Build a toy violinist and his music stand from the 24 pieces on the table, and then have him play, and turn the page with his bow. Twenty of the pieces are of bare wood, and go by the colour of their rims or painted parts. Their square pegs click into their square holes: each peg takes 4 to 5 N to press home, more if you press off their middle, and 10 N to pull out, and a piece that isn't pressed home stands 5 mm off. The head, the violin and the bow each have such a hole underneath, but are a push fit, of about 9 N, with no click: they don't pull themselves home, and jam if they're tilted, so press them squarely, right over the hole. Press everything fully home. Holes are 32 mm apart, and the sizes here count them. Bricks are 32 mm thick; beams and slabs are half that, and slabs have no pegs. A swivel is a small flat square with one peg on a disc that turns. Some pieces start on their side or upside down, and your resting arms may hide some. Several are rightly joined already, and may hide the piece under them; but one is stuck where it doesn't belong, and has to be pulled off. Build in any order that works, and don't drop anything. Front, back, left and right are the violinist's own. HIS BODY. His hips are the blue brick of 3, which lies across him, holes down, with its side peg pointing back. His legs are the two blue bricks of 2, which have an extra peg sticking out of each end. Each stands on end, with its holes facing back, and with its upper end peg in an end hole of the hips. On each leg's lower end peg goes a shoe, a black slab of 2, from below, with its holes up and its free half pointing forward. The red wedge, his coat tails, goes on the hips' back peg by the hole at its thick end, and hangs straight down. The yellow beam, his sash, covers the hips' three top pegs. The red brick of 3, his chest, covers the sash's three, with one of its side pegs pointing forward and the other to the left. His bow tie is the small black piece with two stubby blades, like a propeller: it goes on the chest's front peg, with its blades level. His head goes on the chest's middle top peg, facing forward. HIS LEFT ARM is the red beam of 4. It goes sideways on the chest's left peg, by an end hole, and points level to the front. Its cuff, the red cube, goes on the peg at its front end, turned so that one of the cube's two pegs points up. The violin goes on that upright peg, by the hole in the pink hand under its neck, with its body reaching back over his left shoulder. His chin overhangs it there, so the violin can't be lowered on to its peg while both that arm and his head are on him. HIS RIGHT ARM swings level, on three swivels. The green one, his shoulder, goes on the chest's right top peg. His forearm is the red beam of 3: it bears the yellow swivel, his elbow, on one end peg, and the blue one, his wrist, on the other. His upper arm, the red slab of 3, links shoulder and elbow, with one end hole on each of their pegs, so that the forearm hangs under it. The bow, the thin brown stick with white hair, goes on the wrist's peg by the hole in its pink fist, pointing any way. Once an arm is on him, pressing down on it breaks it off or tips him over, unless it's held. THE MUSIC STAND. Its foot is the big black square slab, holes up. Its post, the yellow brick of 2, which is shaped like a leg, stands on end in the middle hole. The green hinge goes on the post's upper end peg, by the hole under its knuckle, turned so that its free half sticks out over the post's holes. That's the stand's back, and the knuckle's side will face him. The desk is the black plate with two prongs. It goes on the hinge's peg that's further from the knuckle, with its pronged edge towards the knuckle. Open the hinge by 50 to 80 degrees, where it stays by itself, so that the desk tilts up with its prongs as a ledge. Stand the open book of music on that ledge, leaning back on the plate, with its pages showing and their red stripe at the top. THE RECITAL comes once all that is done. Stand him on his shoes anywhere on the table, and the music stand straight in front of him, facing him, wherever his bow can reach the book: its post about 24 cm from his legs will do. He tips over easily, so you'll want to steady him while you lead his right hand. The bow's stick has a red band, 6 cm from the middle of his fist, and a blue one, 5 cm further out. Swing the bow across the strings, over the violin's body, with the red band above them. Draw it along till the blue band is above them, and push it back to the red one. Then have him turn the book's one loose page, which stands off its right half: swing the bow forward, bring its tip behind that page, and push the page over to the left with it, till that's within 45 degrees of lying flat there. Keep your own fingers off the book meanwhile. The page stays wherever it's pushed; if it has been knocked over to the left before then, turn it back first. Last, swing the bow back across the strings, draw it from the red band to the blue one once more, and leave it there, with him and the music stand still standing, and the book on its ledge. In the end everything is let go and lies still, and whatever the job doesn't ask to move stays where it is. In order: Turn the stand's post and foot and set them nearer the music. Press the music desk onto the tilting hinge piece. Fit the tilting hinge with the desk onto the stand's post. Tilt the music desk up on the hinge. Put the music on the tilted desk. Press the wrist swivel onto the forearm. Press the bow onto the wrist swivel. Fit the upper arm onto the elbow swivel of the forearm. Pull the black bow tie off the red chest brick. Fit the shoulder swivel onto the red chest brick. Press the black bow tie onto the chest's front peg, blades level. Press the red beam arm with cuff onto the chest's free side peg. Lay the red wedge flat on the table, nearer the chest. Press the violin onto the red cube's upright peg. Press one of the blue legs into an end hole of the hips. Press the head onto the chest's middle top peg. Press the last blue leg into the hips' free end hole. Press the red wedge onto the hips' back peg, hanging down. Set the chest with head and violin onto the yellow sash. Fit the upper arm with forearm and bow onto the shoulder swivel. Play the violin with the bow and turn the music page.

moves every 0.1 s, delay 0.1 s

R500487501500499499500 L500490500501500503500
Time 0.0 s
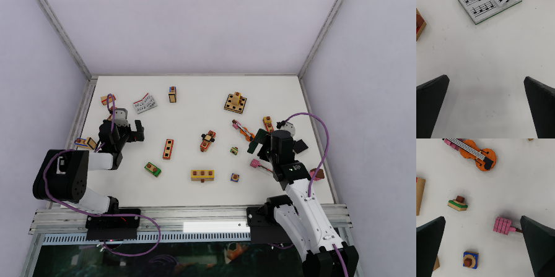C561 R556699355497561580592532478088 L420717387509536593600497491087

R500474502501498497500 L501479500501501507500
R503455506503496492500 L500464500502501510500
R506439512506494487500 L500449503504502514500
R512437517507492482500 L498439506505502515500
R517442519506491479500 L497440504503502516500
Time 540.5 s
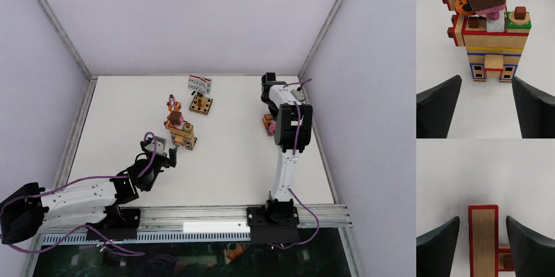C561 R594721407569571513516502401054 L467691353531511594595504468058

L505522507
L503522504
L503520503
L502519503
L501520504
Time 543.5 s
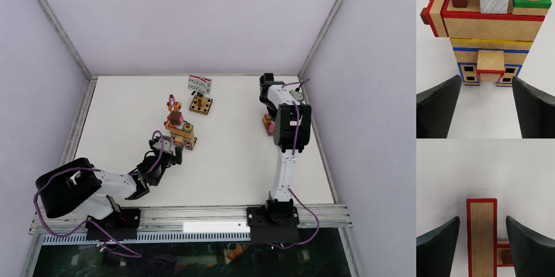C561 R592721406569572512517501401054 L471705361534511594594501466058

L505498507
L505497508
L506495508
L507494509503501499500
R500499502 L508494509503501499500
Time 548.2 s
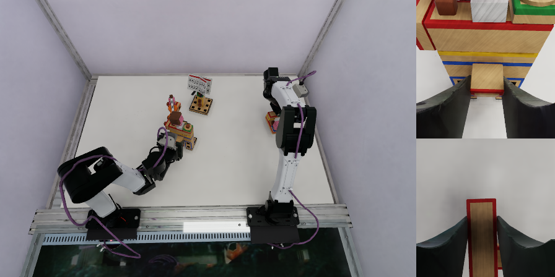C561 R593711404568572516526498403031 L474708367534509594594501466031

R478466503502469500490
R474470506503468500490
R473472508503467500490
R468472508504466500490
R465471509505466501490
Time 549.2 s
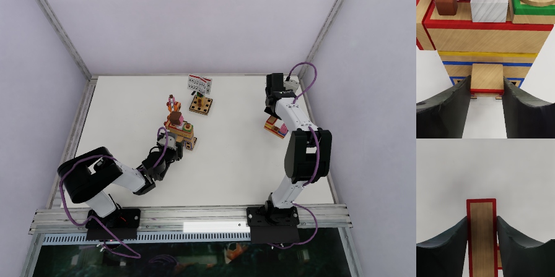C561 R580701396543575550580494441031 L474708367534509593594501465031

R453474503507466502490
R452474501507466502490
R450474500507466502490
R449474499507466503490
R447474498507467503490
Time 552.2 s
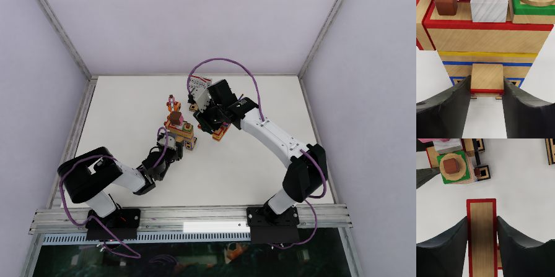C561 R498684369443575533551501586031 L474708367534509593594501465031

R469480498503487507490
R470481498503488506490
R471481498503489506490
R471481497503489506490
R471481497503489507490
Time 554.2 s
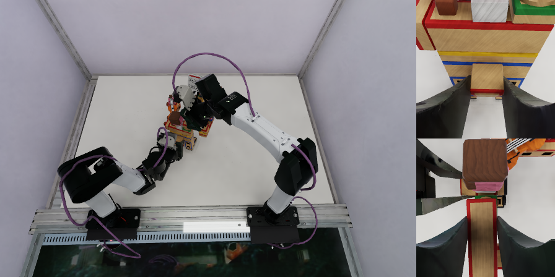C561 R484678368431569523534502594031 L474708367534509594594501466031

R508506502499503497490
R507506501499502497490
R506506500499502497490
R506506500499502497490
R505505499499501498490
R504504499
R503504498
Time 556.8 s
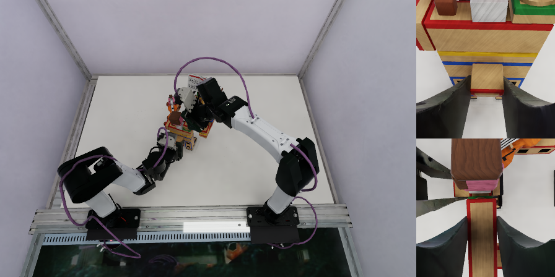C561 R485682370431568526536500593031 L474708367534509594594502466031

R499496499
R499496498
R499496498
R499496498
R499496498
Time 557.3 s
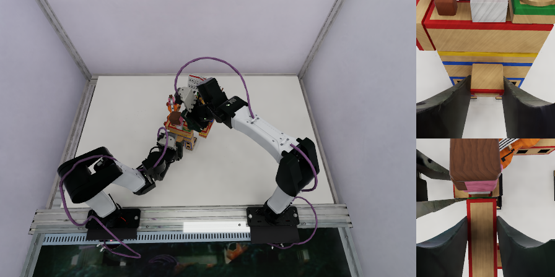C561 R485682370431567527537501593031 L474708367534509594594502466031

R499496498
R499496499
R499496499
R499496500
R499497500
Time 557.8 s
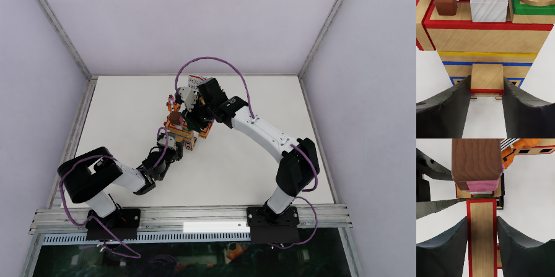C561 R484681369430567526537502593031 L474708367534509594594502466031

R500498501
R499499501
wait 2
R498500500
R497501499
R497501499
R497502499
R498503500
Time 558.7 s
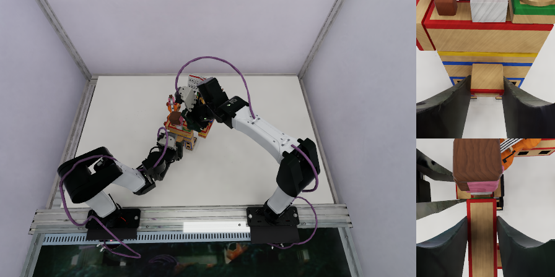C561 R484681369430566526537502593031 L474708367534509594594502466031

R499504500
R499505500
R499506499
R499506499
R499506499
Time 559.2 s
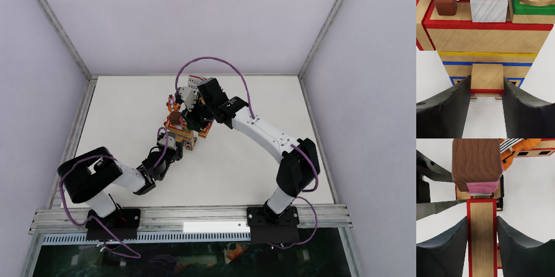C561 R484681369430566527537502593031 L474708367534509594594502466031

R499506500
R499506500
R500506499
R500505499
R500504500
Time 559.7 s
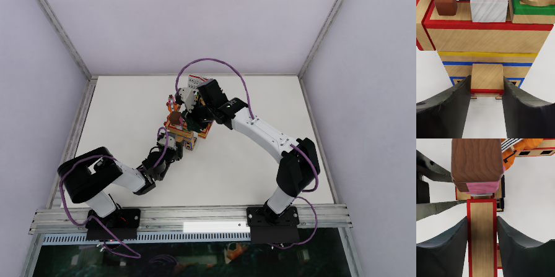C561 R484682369429566526537502593031 L474708367534509594594502466031

R500503500
R500503500
R500503500
R500503500
R500502500
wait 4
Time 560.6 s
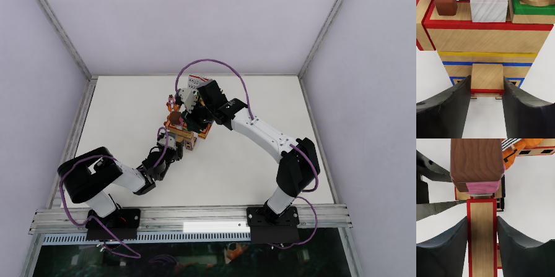C561 R484683369430566527537502593031 L474708367534509594594502466031

hold
R500503500499499498490
R500504500499499497490
R506517495494499493490
R512530490490500489490
R512532489489500489490
R518543484485500485490
R524555477481500481490
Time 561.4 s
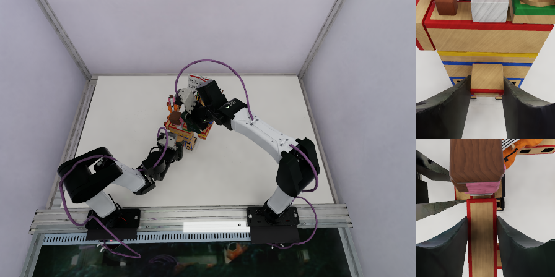C561 R484683369430567527537502593031 L474708367534509593594502465031

R525555477481501481490
R525553477482501481490
R527555475481501480490
R521545480484500484490
R516534485488500487490
R511524490491499491490
R505515494495499494490
R500501499499498499490
R495489502502498502490
R495489502502498502490
R496490502502498502490
R497493501501498501490
R498496501501498500490
R498496501
R498495501
R498495501
R498496501
R498495501
R498495501
R498495501
R498496501
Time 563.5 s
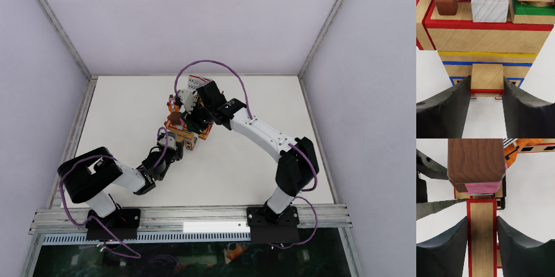C561 R484684369431568526537502593031 L474708367535509593594501465031

R497496502
R496495502 L497500501
R497496502 L498500501
R497496502 L498500501
R497496502 L498500501
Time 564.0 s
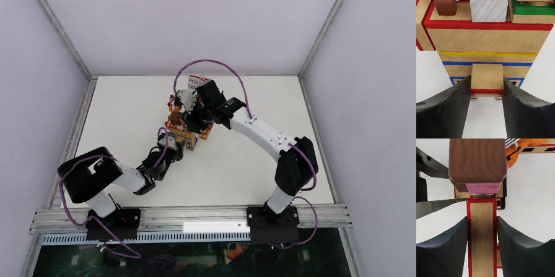C561 R485684369432569526537502593031 L475708367536509593593501464031

R497496502 L498500501
R499499500500500501490 L498500501
R501502499500500500490
R501502499500500500524
R501502499500500500524
R501502499500500500523
R503504498
R504507496498500498500
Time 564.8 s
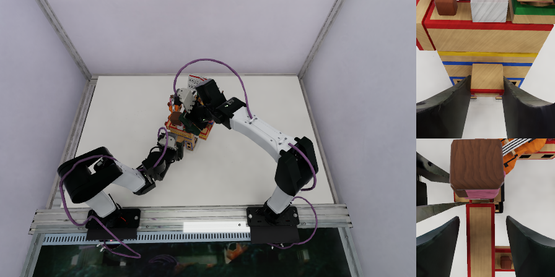C561 R483683370430567526536501593054 L475708367536509593593501464031

R504507496498500498500
R504507496498500498500
R504507496498500498500
R504507496498500498500
R504507496498500498500
R504506496498500498500
R506501497
R508495498499501499500
R510489498
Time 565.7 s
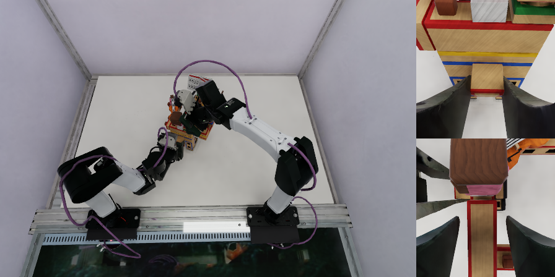C561 R484685369432569525536502593054 L475708367536509593593501464031

R510483497
R511478497
R512475499
R512468498502504502500
R512462497502508503500
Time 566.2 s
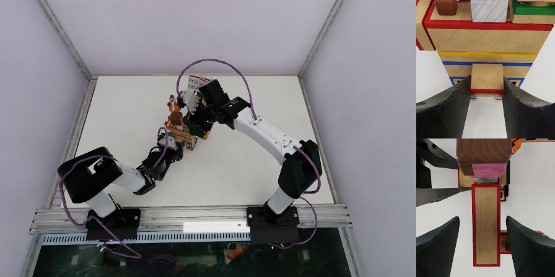C561 R488682366433570524536503593054 L475708367535509593593501464031

R512460496502515503500
R513461498501522504500
R513466501499527504500
R511471502498530504500
R509476503497532505500
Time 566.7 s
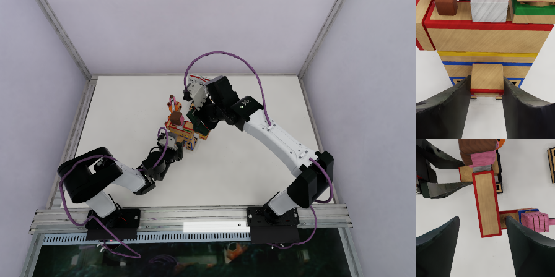C561 R493671364435568535550503587054 L475708367535509593593501464031

R508479505497533505500
R509480506497534506494
R509481507497534506494
R508482508497534506500
R508483508498535506500
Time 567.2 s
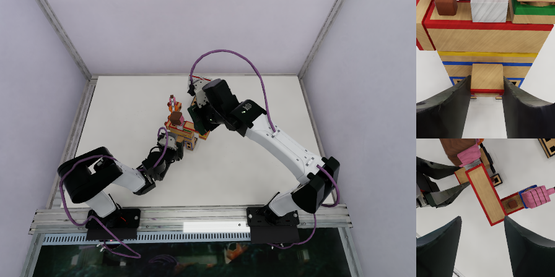C561 R495668362447569549574509567049 L475708367535509593593501464031

R508486509498535506500
R508489509498535505500
R509492510498536504500
R508495511499536502500
R508502513499536500500
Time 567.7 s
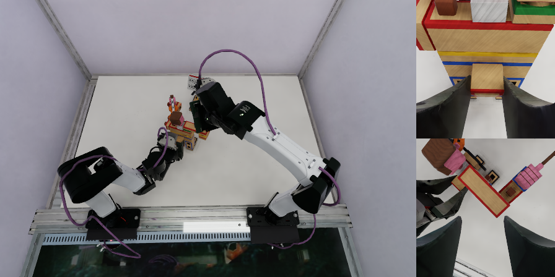C561 R497664362462569561591516538049 L474708367535509593594501465031

R509508513499536498500
R511510514501536497500
R512510515503536496500
R513510516505536494500
R513511517507536492500
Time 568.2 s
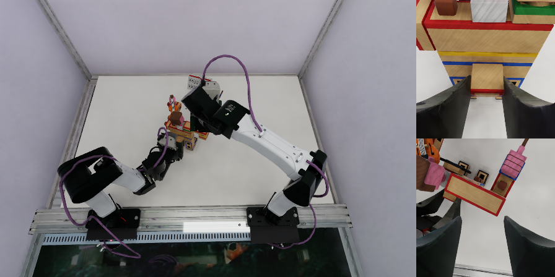C561 R498668363486572568599514505049 L474708367535509593594501465031

R514513519509533490500
R516513518510530490500
R516509517510524490500
R515503517510520492500
R513499517510515494500
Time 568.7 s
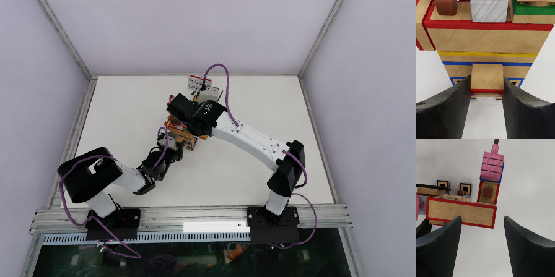C561 R500676366513571570597505476049 L474708367535509593594501465031

R512498516509513494500
R511499516508512494500
R511501516507511493500
R510502516507510493500
R510500514507509493500
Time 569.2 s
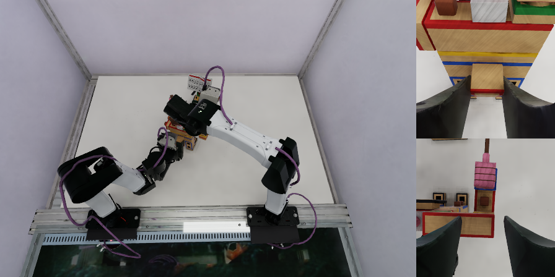C561 R501677368521568570595504468049 L474708367535509593594501465031

R509497513507508494500
R509495512507507495500
R508495511506506495500
R508495511506505495500
R508495511506505495500
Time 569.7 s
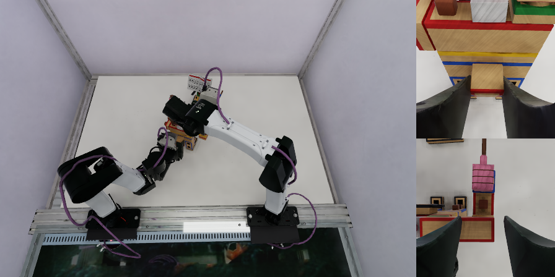C561 R502678369524567570594503465049 L474708367535509593594501465031

R507496510505504496500
R507496507504503496500
R505496504503502497500
R503497502
hold
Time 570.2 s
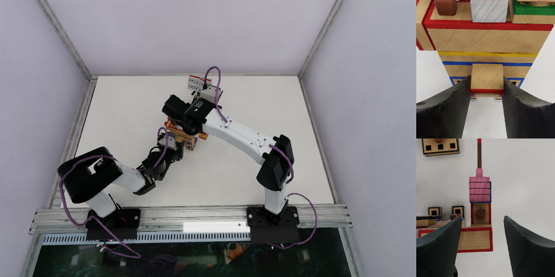C561 R504677372530562572592501461049 L474708367535509593594501465031

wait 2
R499502499
R499502499
R499501499
R499501499
R499501499
R499501499
hold
R499504503
R500507508
R501510512499499501500
R501513515
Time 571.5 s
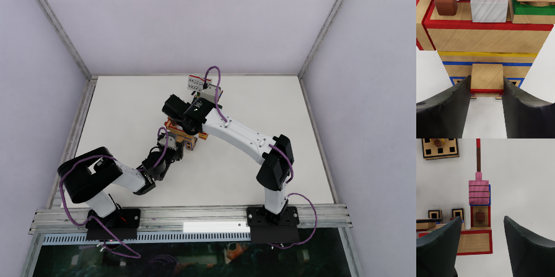C561 R504677373531561573592501461049 L474708367535509593594501465031

R501512511
R499512509498497500500
R498512507498497501500
R499513507498497500500
R500513508498498501500
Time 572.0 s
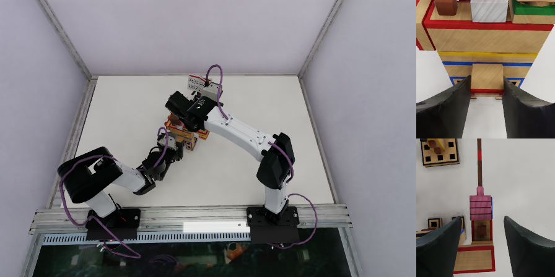C561 R506679377531561573592501460049 L474708367535509593594501465031

R500512508498498501500
R499512507498498502500
R499511506498498501500
R498510503498497501500
R497508502498497501500
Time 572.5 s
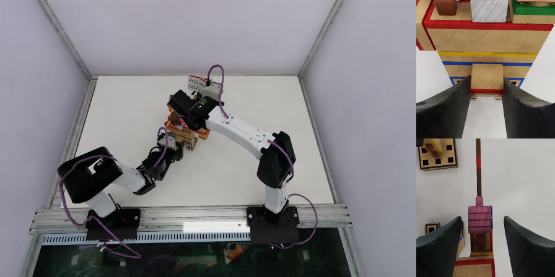C561 R507681380532560573592500460049 L474708367535509593594501465031

R497508500497498501500
R497506500498498502500
R498505500498498502500
R498505500498498502500
R498504499
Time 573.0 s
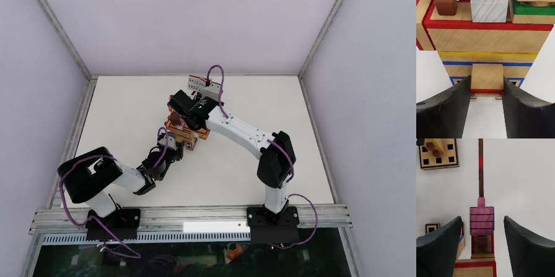C561 R506682380531561573592500461049 L474708367535509593594501465031

R498502499
hold
hold
R500498499
R501497500
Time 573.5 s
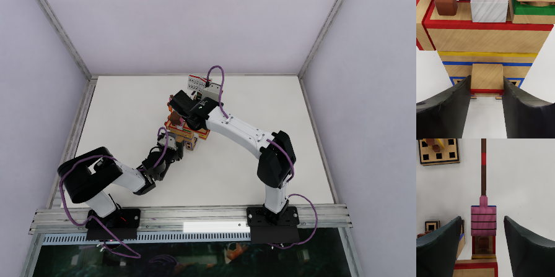C561 R506684380529563572593500462049 L474708367535509593594501465031

R501497500
R501497500
R501497500
R501497500
R501497500
R500495499501501500488
R500493498501502500488
R500493498501502500491
R499492498
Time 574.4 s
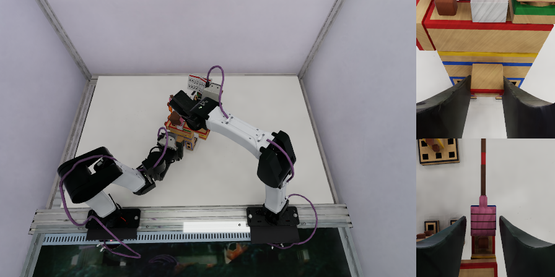C561 R506684380529563572593500462038 L474708367535509593594501465031

R499492500
R498493500
R498494501
R498494501
R499494502
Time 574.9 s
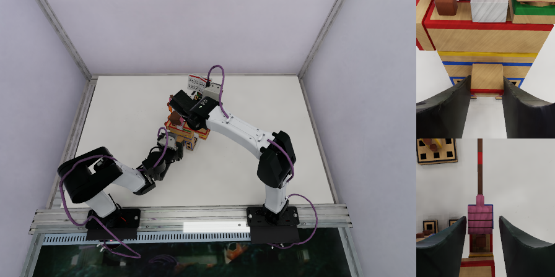C561 R506683379530563572592500462037 L474708367535509593594501465031

R499497501
hold
R500502500
R500502501
R500503501
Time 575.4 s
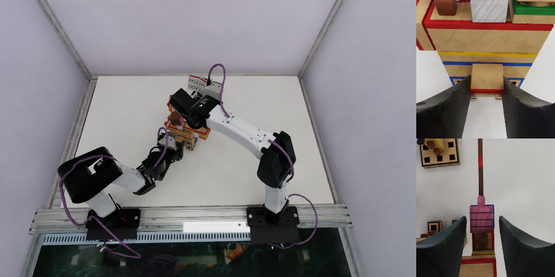C561 R506681380530562572592502460037 L474708367535509593594501465031

R500503501
R499503501
R499503501
R499503500
hold
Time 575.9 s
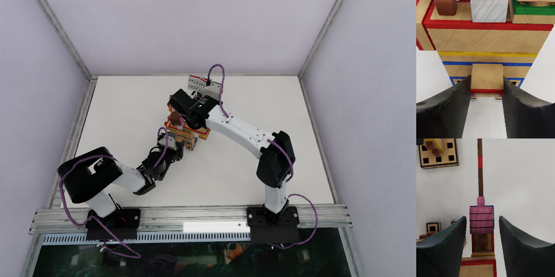C561 R506682380531562572592501460037 L474708367535509593594501465031

hold
hold
R500499500500500500495
R500499500500500500495
R500499500500500500494
R500499500500500500494
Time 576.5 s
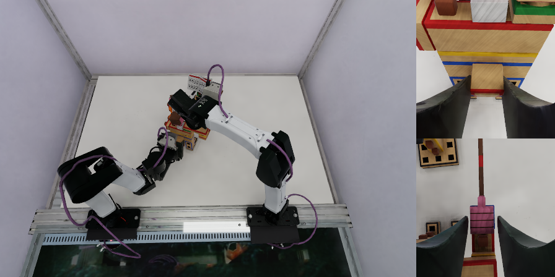C561 R506682380531562572592500460033 L474708367535509593594501465031

R500500500500500500495
R500499500500500500494
R500499500500500500494
R500500500500500500494
R500500500500500500494
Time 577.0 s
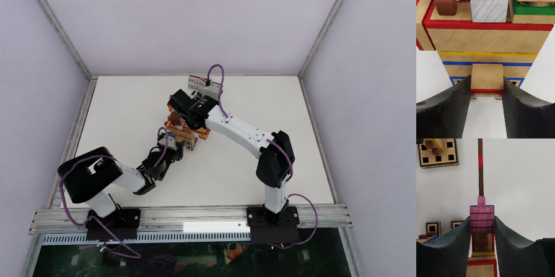C561 R506682380531562572592500460024 L474708367535509593594501465031

R500500500500500500495
R500500500500500500495
R500499500500500500507
hold
hold
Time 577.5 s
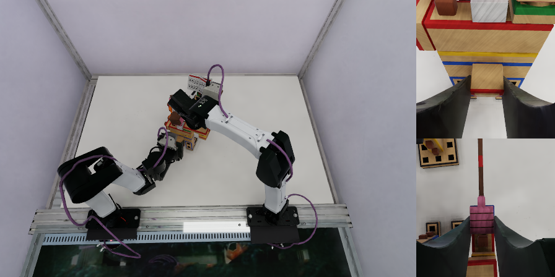C561 R506682380531562572592500460024 L474708367535509593594501465031

hold
R500500499500497500500
R499499498500495500500
R498500497500490500500
R497500494501486500500
R499499493500483501500
R498499493499481501500
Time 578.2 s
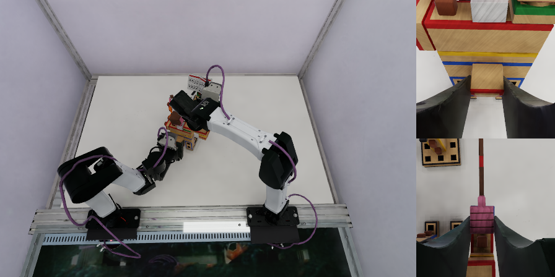C561 R506682380527560575594500466024 L474708367535509593594501465031

R495500494499480501500
R493500495499479502500
R492500495499479502500
R492500496499478503500
R493500497499478503500
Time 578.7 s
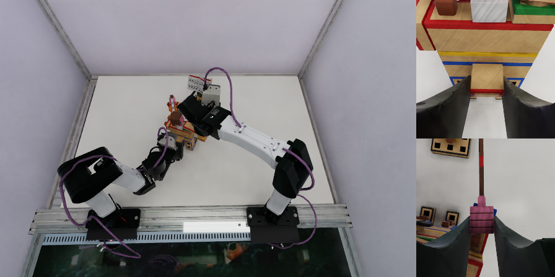C561 R506682377513560579599498486024 L474708367535509593594501465031

R493500498499478503500
R493500498499478502500
R493500498499478503500
R492500498500478503500
R492500499500477503500
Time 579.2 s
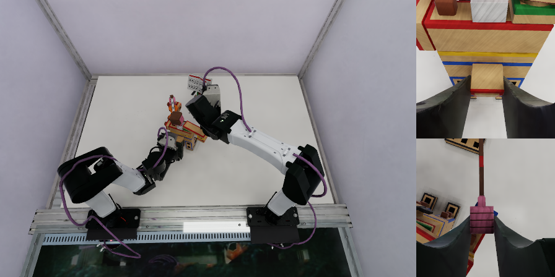C561 R505682377497561579600497506024 L474708367535509593594501465031

R491499499500477503500
R490499500501477503500
R489498501501477503500
R488498501502476504500
R487497501502476504500
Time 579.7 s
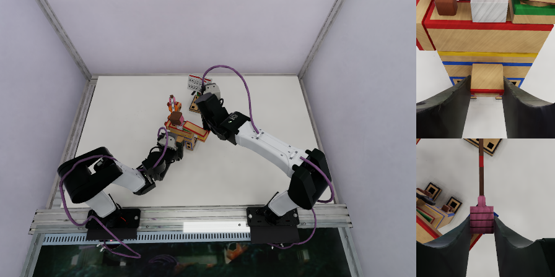C561 R504682377481562576597497526024 L474708367535509593594501465031

R487497501503476504500
R486496500503476504500
R486496500503476504500
R486496500503476504500
R486496500503476505500
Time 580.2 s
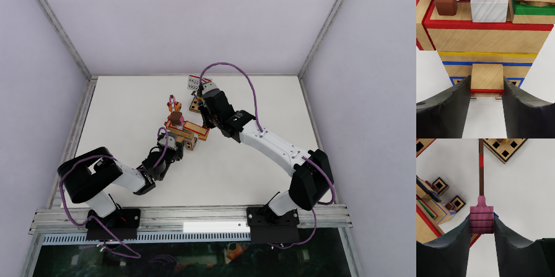C561 R502682379466561571589498545024 L474708367535509593594501465031

R485496500503476505500
R484496501502476505500
R484496501502476505500
R483496503502476505500
R482495504503476504500
